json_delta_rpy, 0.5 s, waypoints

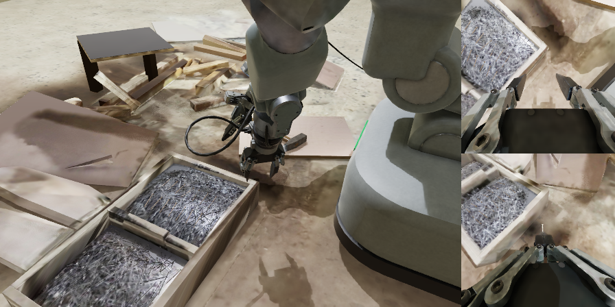R 424 70 134, 47 39 -79, 63 -78 -1, 1. L 230 242 177, 19 -23 -95, -76 -65 0, 60. Camera -32 881 748, 38 -71 -59, -89 -46 -1

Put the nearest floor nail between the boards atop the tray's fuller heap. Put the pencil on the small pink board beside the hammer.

{"right": {"position": {"x": -20.5, "y": 75.7, "z": 1.2}, "rotation": {"roll": -0.2, "pitch": -0.7, "yaw": 10.6}, "grip": 0.00}, "left": {"position": {"x": -34.5, "y": 71.5, "z": 15.9}, "rotation": {"roll": 1.6, "pitch": 0.9, "yaw": 2.9}}}
